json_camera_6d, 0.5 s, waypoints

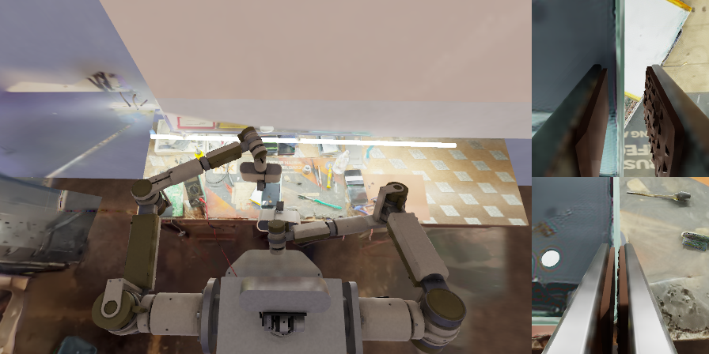R 56 112 1249, 7 -37 93, 100 7 -4, 1. L -17 30 1287, 1 36 93, -100 -6 4, 17. Camera 1314, -1 -36 -93
{"right": {"position": [0.056, 0.112, 1.249], "rotation": [0.045, -0.927, -0.372, 0.997, 0.066, -0.045], "gripper": 0.001}, "left": {"position": [-0.017, 0.030, 1.287], "rotation": [-0.070, 0.929, -0.363, -0.998, -0.060, 0.037], "gripper": 0.017}}

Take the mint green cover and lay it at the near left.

{"right": {"position": [0.056, 0.112, 1.249], "rotation": [0.054, -0.926, -0.373, 0.996, 0.077, -0.047], "gripper": 0.014}, "left": {"position": [-0.017, 0.031, 1.288], "rotation": [-0.070, 0.929, -0.362, -0.997, -0.061, 0.039], "gripper": 0.000}}
